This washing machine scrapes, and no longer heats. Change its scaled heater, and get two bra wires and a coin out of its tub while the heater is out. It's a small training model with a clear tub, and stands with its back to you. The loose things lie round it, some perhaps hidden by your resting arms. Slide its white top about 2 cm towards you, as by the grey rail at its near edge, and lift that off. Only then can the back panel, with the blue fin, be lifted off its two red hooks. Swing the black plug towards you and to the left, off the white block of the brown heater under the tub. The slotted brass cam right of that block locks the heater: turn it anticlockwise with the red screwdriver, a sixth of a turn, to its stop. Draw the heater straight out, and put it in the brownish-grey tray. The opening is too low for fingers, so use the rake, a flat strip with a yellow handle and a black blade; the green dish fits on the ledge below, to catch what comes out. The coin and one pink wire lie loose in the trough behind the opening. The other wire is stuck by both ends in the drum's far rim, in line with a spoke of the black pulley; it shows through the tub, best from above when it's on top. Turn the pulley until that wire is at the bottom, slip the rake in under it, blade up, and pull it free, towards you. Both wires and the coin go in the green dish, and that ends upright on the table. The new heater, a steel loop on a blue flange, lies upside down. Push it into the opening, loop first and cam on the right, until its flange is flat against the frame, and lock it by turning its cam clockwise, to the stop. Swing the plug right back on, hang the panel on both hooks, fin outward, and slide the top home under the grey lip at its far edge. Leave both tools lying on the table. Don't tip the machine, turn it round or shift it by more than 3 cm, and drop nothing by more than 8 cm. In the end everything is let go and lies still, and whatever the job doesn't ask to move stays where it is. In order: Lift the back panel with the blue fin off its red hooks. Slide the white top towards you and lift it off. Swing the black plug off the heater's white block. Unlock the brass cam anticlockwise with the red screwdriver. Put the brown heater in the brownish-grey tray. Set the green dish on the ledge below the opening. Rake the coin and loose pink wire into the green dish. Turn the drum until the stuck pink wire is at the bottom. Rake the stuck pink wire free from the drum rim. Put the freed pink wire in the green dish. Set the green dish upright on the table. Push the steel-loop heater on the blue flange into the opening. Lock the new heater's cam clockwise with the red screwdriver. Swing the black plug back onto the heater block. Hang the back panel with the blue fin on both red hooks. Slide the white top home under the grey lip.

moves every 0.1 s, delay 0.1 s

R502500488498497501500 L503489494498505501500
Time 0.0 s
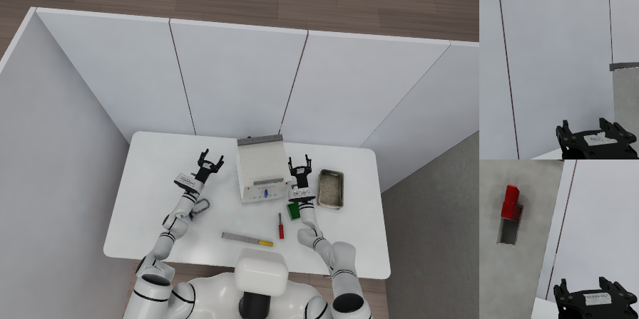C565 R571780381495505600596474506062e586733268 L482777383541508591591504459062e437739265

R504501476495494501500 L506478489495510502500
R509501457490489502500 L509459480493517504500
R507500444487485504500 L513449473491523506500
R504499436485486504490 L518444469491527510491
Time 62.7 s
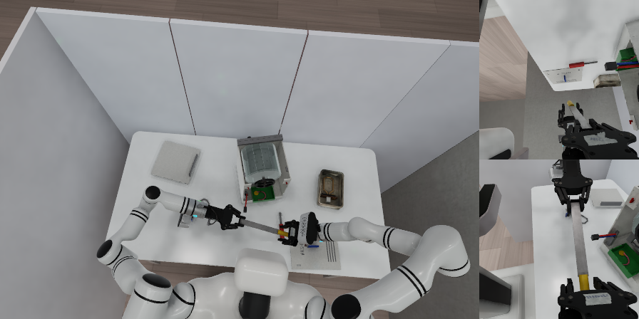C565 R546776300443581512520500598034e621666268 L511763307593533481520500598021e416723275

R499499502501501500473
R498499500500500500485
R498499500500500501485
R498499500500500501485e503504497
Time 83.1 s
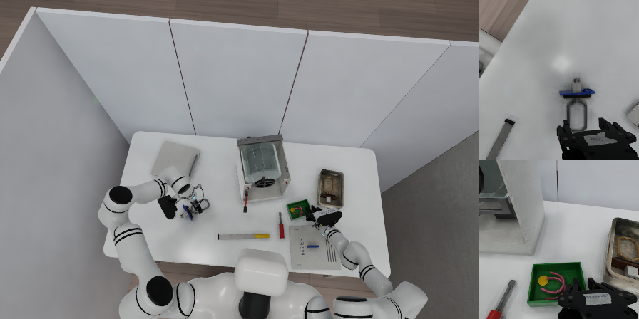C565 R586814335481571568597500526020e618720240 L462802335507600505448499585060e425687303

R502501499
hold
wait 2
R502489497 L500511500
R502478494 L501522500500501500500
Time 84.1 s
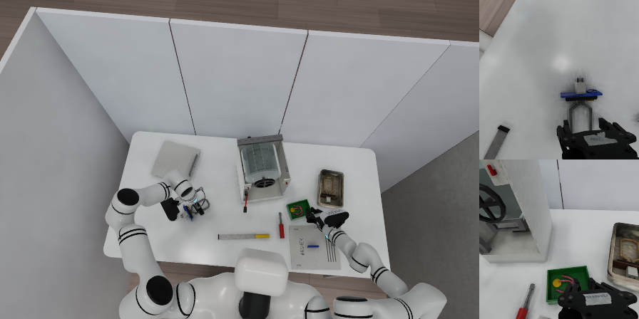C565 R580801329470570565595517526020e625708239 L463811335508600505449499586060e428693303

R456464469491494529505 L500512500
R456465469491495529505 L499512500
R457466469491495529506 L499508500499500500460
R457465469491495529500 L499503500499500500460
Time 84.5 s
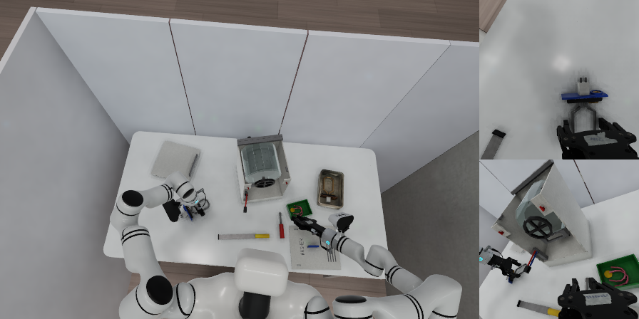C565 R561786316438557554576559527024e629697243 L464816335508600505449500586054e429697303

R458465470492495529505e498511496 L499500500500500500460
R457465470492496529500e495520491 L499501500500500500460
R459466473492497529506 L499501500500500500460
R459466473492496528500
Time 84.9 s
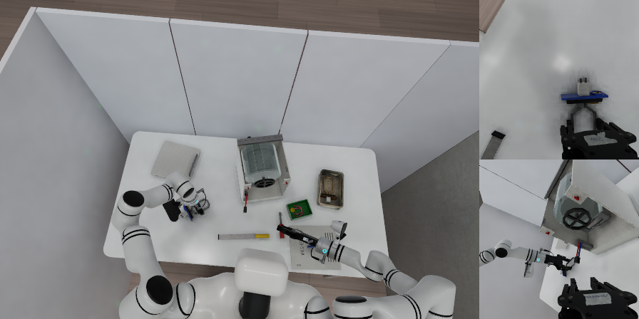C565 R543771304415531543543588521030e628701242 L464816336508600505449500586048e430698303

R469476478493497521505
R478483485495498515500e492520490
R491492494497500508500e495513490
R499497501
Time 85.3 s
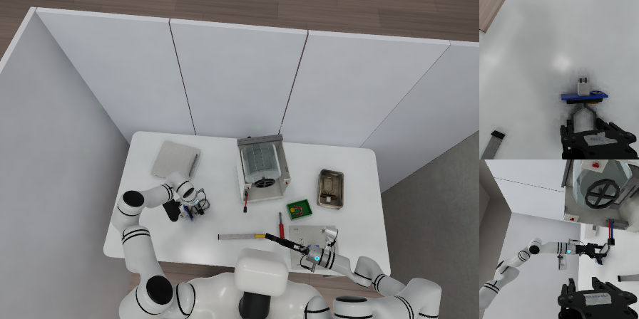C565 R530761295408509538515598514035e625709241 L464816336508600505449500586048e430698303

R502500502
hold
hold
L499491499
L499482499
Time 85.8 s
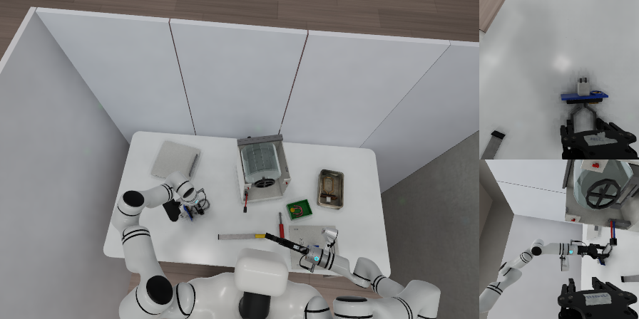C565 R531761295408508538515598514035e625710240 L464816335508600505449500586048e429697303

L504468499499496493490
L511459498498491486490
L518459494495483473490
L527461489492477461490
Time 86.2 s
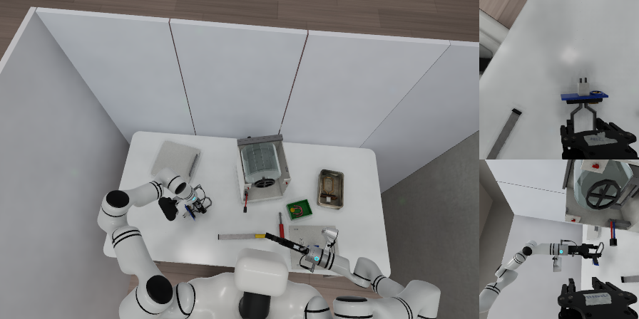C565 R531761296408508538515598514035e625710239 L469802333524597503443512581048e421692299

Re499503493 L525465488490471457490
Re499503493 L524467487488471457490
L526470485488472457490
L529470485489473457490
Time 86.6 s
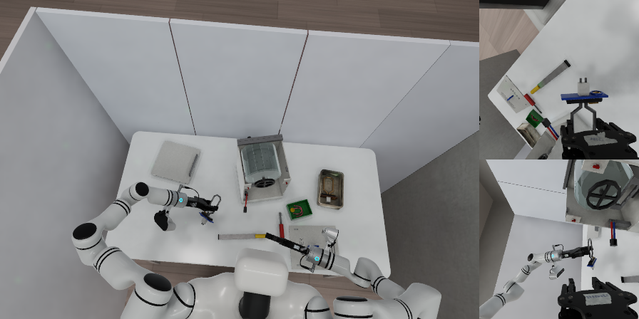C565 R531761296408508538515598514035e624711238 L484784329579560512443565551048e406706276

L528472485489475460490
L527471487490477461490
L526471489491478463490
L525473489491479465490
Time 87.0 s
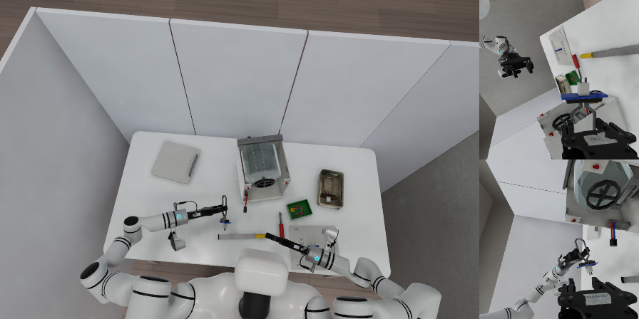C565 R531761296408508538515598514035e624711238 L496772323592514536476594526048e411726254

R491501503 L523475491493481468490
R482502507 L520477492494483471490
R477500508 L514483495495488479490
R478499509 L510488497497491485490
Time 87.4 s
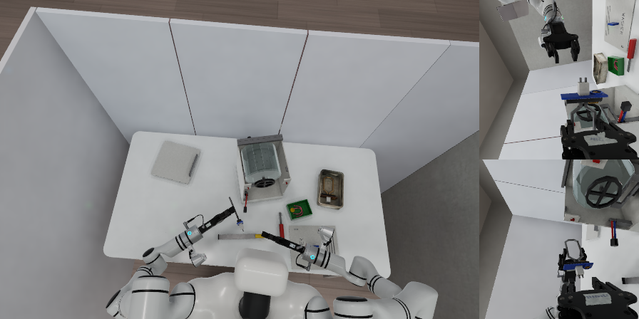C565 R527762297408509539515598513035e623712239 L503764320583486555506599516048e424736240

R487498505 L504494499499495492490
R495498502 L501498499499499497490
L498499501
L498499501
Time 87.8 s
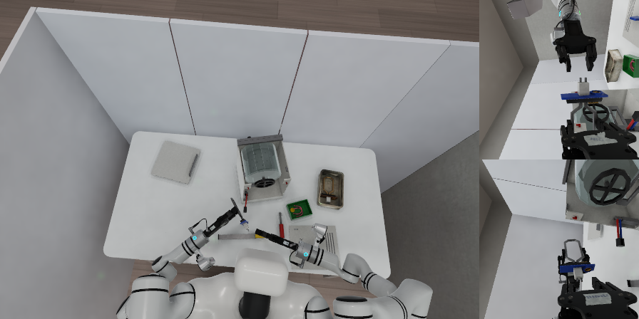C565 R522762299408508538515598514035e622715241 L505762319578480560515598514048e430739236

L499498501
L499498501
L499498500
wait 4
R491501504501500498500
R481502507501501497500
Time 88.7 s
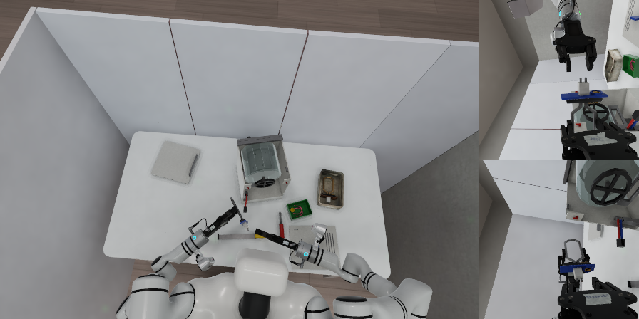C565 R521763300408510539517598514035e621715241 L505762319578480560515598514048e430739236

R477500508
R479500507500500499500
R484500506
R488499504
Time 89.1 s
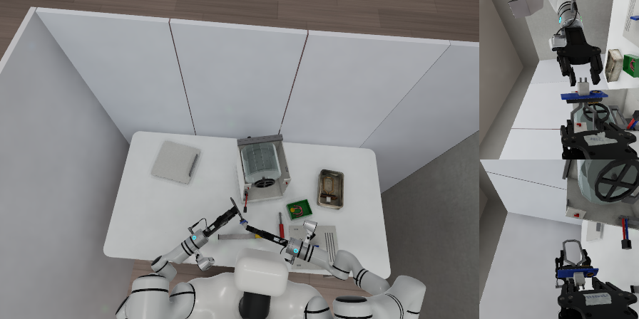C565 R514764303409512539519597514035e620718243 L505762319578479560515598514048e430739236

R494500502500500500464
R498499501500501500464
R500499500500501500478
R501501501500500500483
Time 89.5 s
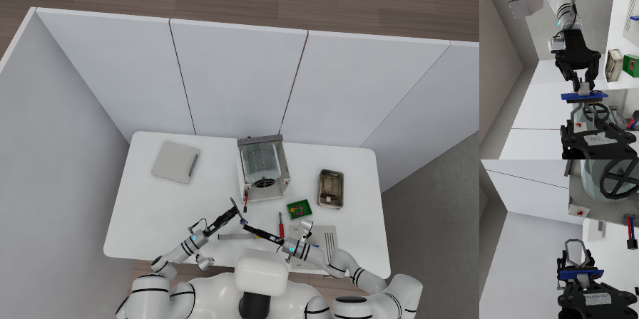C565 R512763303409511539519597515018e619719244 L505762319578480560515598514048e430739236

R501501501500500500483
R501501501500500500483
hold
hold
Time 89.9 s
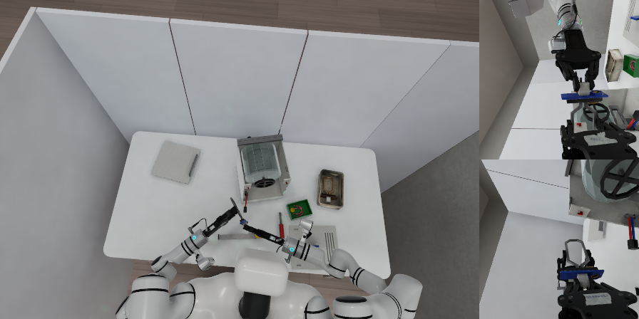C565 R511763303409511539518597515018e618719244 L505762320578479560515598514048e430739236

hold
hold
L500500500500500500515
L500501500500500500515
L500500500500500500513
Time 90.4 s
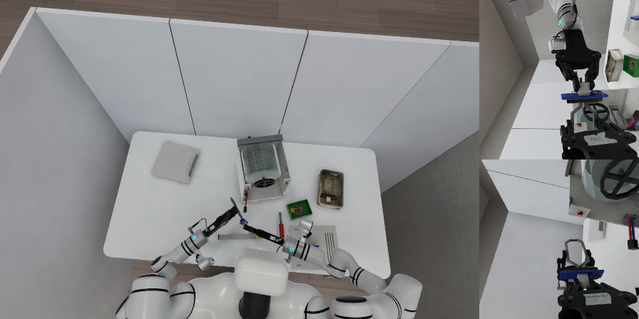C565 R512763304409511539519597515018e618719244 L505762319578479560515598514054e430739236

hold
R499498499 L490504495
R499498499 L479508488498499500500
R508500497500500498490 L470517501489493495500
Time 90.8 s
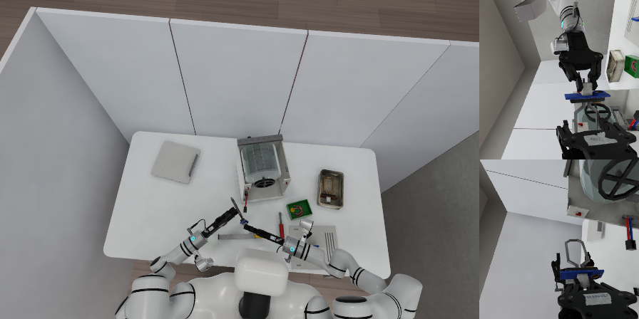C565 R512764304409512540519597515018e619718244 L501762317577479560516598514062e430738235

R517502494501500496490 L468522517480488490500
R526519498507499483490 L466528536471482485495
R531532502512499472490 L464531547465478482495
R537537511516501462490 L464530551464477481491e500496487
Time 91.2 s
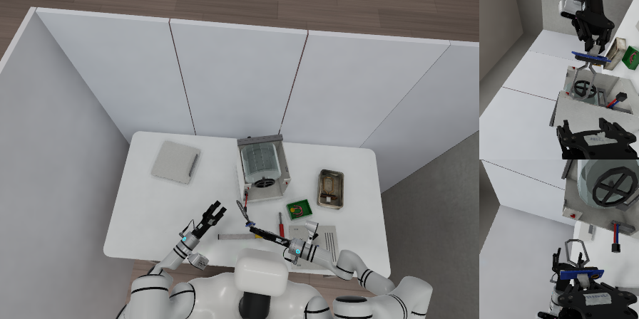C565 R521771303413528541540588524018e623713242 L487773331557494582537591481058e430737230

R539538516519501457490 L464530551464477481493e497497494
R539532525521503455490 L467531548463478481490
R539528531522506454490 L465529549463478481493
R530519532520507461490 L467526550464478481490
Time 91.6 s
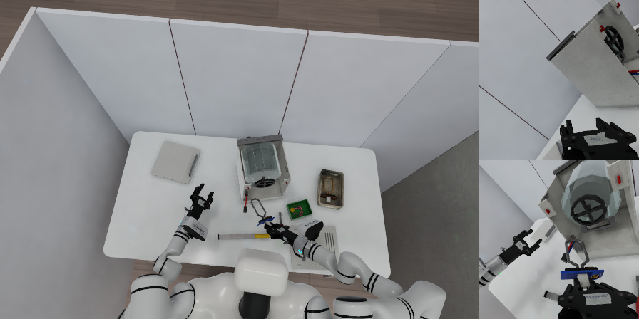C565 R537785311442560555581542540018e624710240 L472785349532526591567562459048e430737231

R520515528516507468490e472539512 L469526551464479481493
R505514520509506482490e474532515 L473525550465480481488
R493513513503505494490 L474524549467481482491
R495509507500503498490 L480518537475486488489
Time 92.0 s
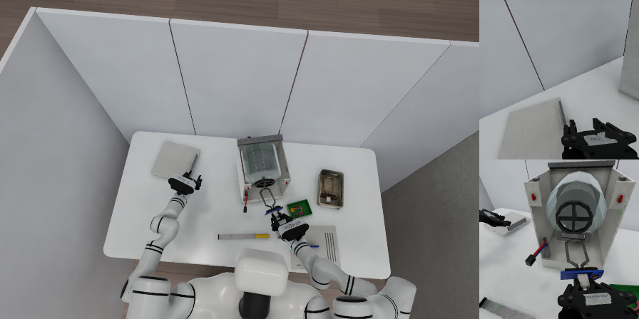C565 R543792323473564571594501535018e615723243 L457799371517568571594510467033e430738256

R498503503 L485510528483491493494
L493506513491496497500
L496502505
L500502499
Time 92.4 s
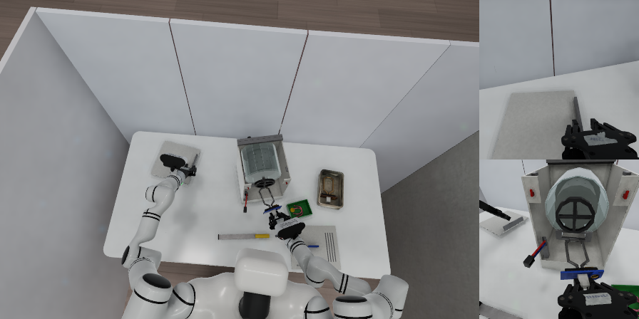C565 R543792323474565571594500534018e613725244 L453801378516576562597500474028e430733274

L500502498
L500502499
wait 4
R497500509500501500490
R493500519500503499490
R488498530501506499490
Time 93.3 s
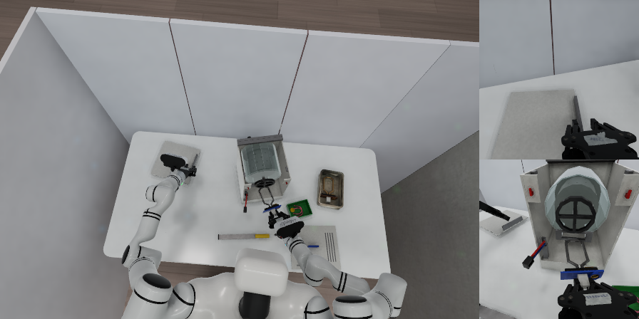C565 R542793327476565572594499533018e609727248 L453802378516577562597500474028e430733274

R485498534501508500490
R482498536501511500490
R481499536500513500490
R484500529500508501490
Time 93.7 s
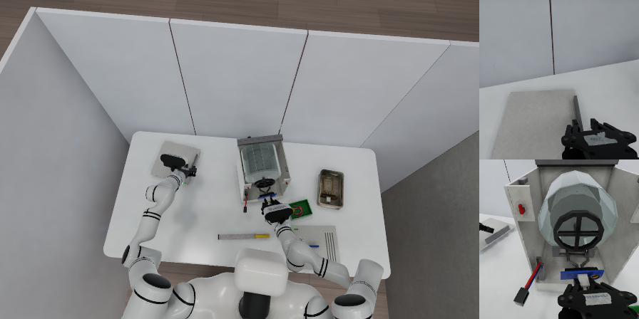C565 R535792341487565575598498519018e598733257 L453802378516577562597500474028e430733274

R491499525500504500490
R499501514e494496515
R499499505e499496508
hold
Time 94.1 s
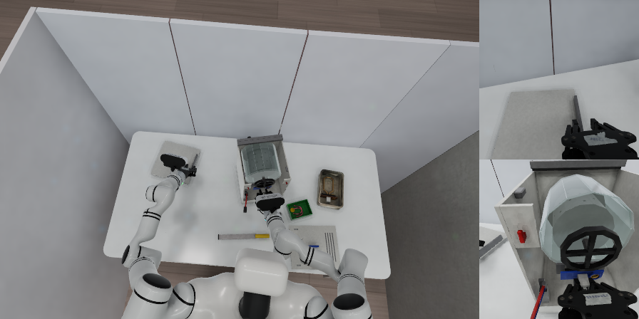C565 R533792347489565575599498515018e590734264 L453802378516577562597500474028e430733274

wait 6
R500500501
R500499501500501500490
R500499502
R499499504
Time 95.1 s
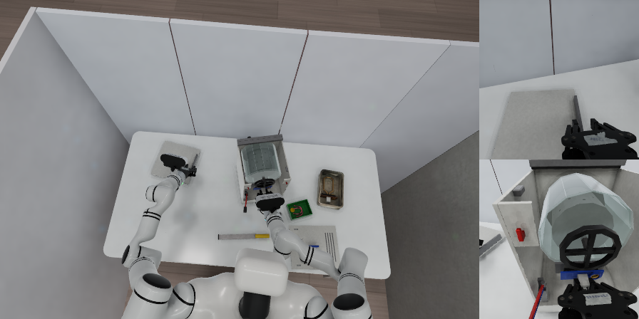C565 R533792347490565575599498514018e590733265 L453802378516577562597500474028e430733274

R499499504e500495508
R499499504e501494509
R500500504
R500500504
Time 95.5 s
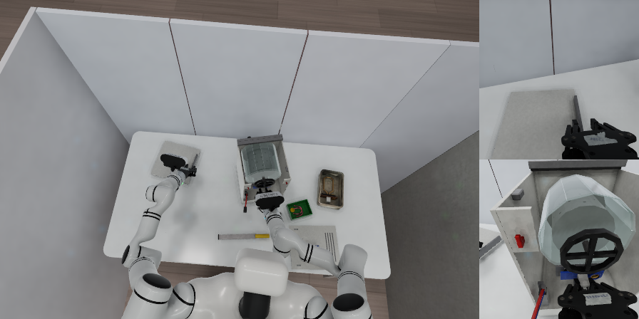C565 R533792349490565575599498514018e590732267 L453802378516577562597500474028e430733274

R499500503
R499500504
R499500504
R499500503e500495508
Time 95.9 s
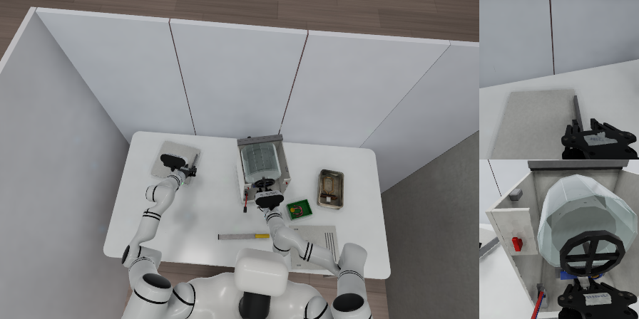C565 R533792350490565575599498514018e590732268 L453802378516577562597500474028e430733274

Re500495507
hold
hold
hold
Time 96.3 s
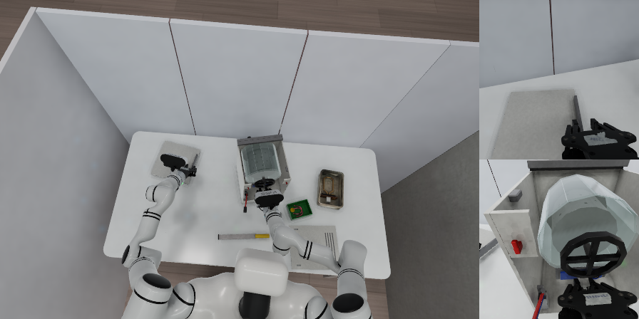C565 R533792350490565575599498514018e590730269 L453802378516577562597500474028e430733274

R500499501500500500514
R500499501500500500513
R502497489500500500511
R504496476
R513506459493502503500
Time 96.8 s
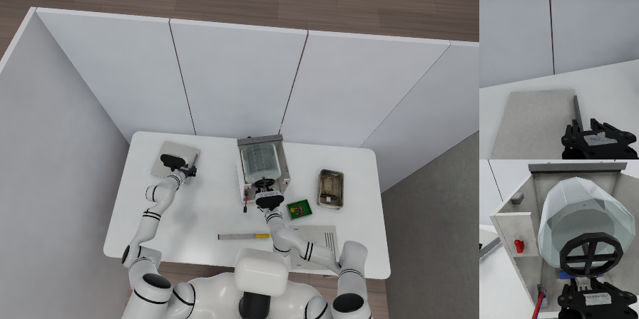C565 R533791348491565576599498514030e592730268 L453802378516577562597500474028e430733274

R522514449487503505500e527496482
R531519445485505503500e530493482
R531521444484505501500
R531522444484504499505
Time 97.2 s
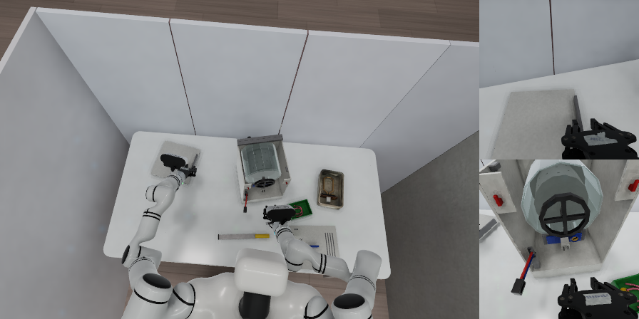C565 R542797327491577563600505508030e601730261 L453802378516577562597500474028e430733274

R532520447486504496505
R524515458489503495500
R516511469492502496500
R507505486497501498500
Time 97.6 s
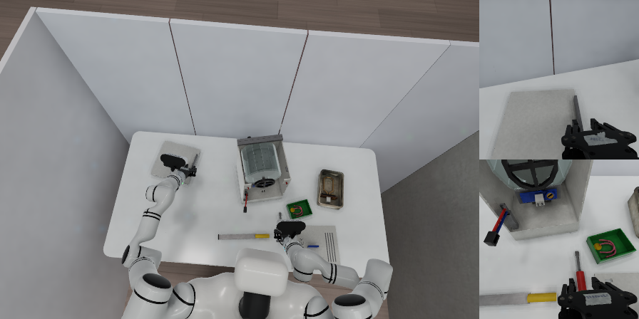C565 R553805308498587549600501502034e606728255 L453802378516577562597500474028e430733274

R503502494
hold
hold
hold
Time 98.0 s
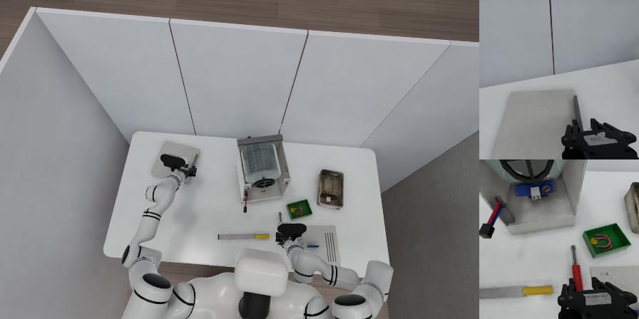C565 R555805306499588547600500502034e606729254 L453802378516577562597500474028e430733274

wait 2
R499509503
R498517506
R500518506
R500515506
R500512505
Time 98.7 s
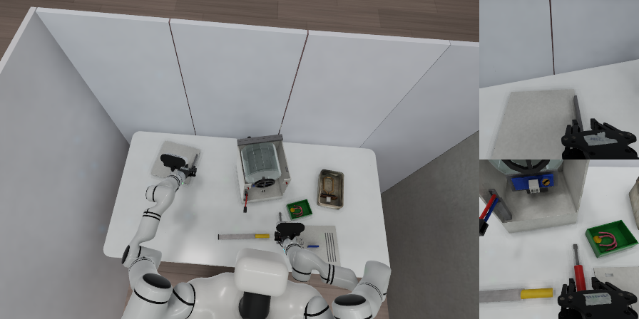C565 R554811308499588547600500502034e605729254 L453802378516577562597500474028e430733274

R500510505
R500510506
R500509506
R500505504500500500466
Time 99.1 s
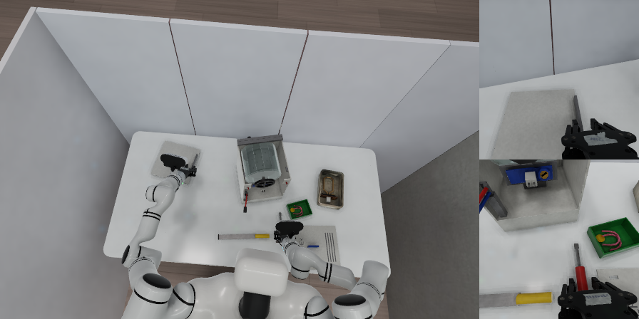C565 R554815310499588547600500502034e604730254 L453802378516577562597500474028e430733274

R499501502500500500466e498503495
R499500501500500500479e498503495
R500500501500501500483
R501500501500500500483
